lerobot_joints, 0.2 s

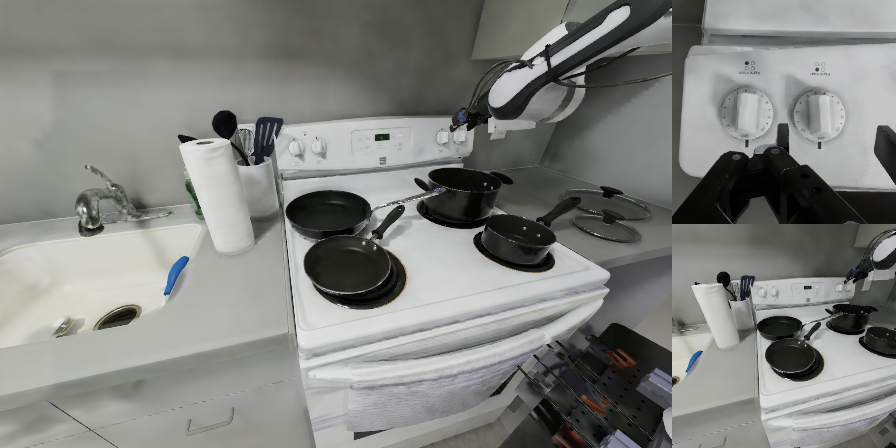R joints 1 10 -15 -118 11 178 -10, 724 -194 250, 74 -20 -65, 27 96 0, 62. Camera 190 575 404, 75 -40 -53, -48 -88 -2
{"j1.pos": 0.5, "j2.pos": 10.3, "j3.pos": -14.6, "j4.pos": -118.4, "j5.pos": 10.9, "j6.pos": 178.4, "j7.pos": -9.9, "grip.pos": 69}

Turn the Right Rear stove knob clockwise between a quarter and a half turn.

{"j1.pos": 0.7, "j2.pos": 10.9, "j3.pos": -14.8, "j4.pos": -118.0, "j5.pos": 10.9, "j6.pos": 179.1, "j7.pos": -9.5, "grip.pos": 69}
